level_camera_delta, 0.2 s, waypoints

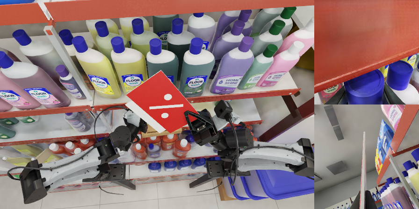R 84 455 216, -65 -73 23, -8 36 93, 3. L -63 705 356, 43 8 90, 90 -3 -43, 30. Camera 959, -1 88 48, 100 1 0

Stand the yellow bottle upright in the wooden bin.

R500500500500500500497 L496522503497499506470
